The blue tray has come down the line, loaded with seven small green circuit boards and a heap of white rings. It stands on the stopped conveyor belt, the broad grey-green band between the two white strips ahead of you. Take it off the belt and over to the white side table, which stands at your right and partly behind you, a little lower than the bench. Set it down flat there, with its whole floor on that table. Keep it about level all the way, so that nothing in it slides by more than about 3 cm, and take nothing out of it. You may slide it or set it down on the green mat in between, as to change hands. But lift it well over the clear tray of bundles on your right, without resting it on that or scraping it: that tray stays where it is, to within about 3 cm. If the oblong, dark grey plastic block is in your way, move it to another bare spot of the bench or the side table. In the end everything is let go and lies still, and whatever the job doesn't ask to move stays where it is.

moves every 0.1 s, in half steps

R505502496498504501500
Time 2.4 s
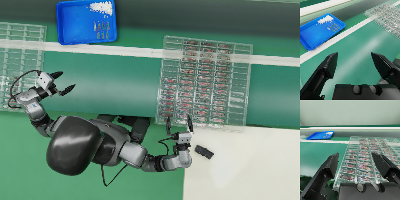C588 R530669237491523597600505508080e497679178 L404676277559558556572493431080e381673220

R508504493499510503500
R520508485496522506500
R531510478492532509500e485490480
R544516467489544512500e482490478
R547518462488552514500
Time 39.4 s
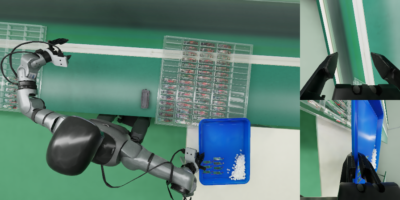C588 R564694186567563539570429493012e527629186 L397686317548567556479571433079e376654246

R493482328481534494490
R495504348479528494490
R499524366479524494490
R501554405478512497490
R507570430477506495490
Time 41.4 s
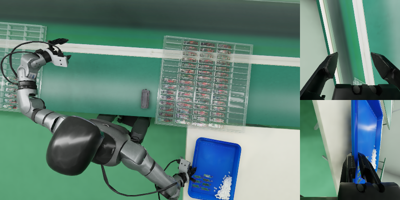C588 R562717161574564521567427487012e517651170 L397686317548567556479571433079e376654246

hold
hold
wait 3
R500508500
R500514500
R500520500
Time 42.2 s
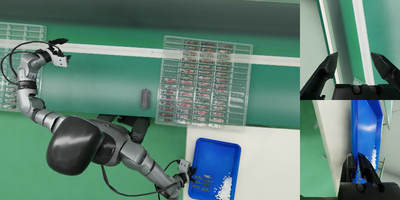C588 R562718160574564521567427488012e516652170 L397686317548567556479571433079e376654246

R501522502
R503518503
R505514503
R506510504
R504512505
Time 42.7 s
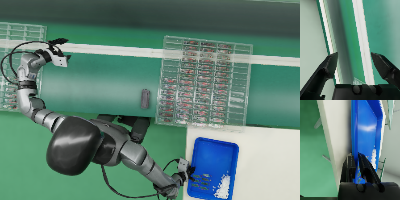C588 R562721160574564521567427489012e515656169 L397686317548567556479571433079e376654246

R504506505502502499514
R501504504502502499512
R490498503503500501508
R475496502
R455484498502498506500
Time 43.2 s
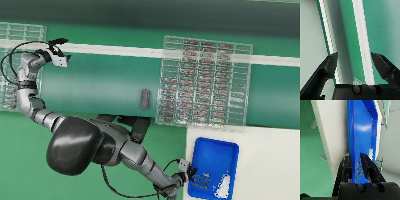C588 R562718160577561521564424487022e515654169 L397686317548567556479571433079e376654246

R442476496502498508500
R436460496503500510521
R441448498503500510521
R448434500503500510539
R448434502504500513529
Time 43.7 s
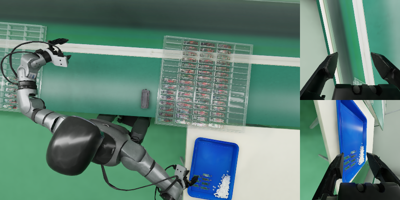C588 R556702158578559521562422489061e520641171 L397686317548567556479571433079e376654246

R456452501504502513525
R463474503504502513512
R469498502504502513506
R474510498502502512500
R476516497502502512500
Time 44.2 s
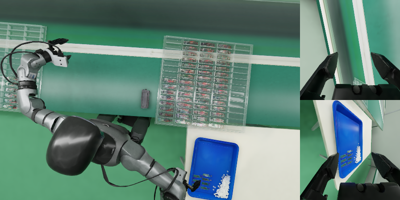C588 R554695159578559522562423487079e521635173 L397686317548567556479571433079e376654246

R477516495499500511500
R477516495499500511500
R478516497499500511500
R482512497501502508500
R489508497
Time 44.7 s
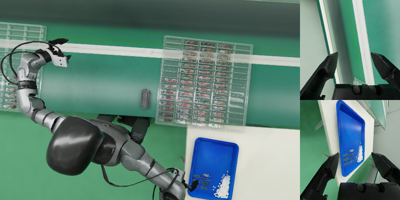C588 R551696158575562521565425487079e521635173 L397686317548567556479571433079e376654246

R494506500
R498504501
R500502500
hold
hold
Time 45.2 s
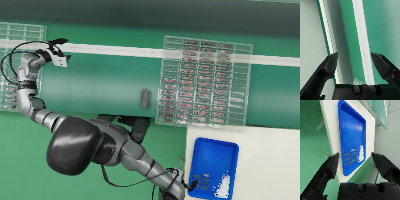C588 R551697158575563521566426487079e521636173 L397686317548567556479571433079e376654246

hold
hold
hold
hold
hold
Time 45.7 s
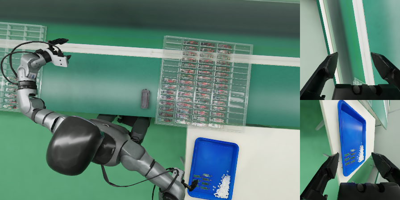C588 R551697158575563521566426487079e521636173 L397686317548567556479571433079e376654246

hold
hold
hold
hold
hold
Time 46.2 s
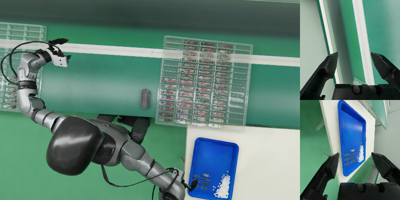C588 R551697158575563521566426487079e521636173 L397686317548567556479571433079e376654246

done
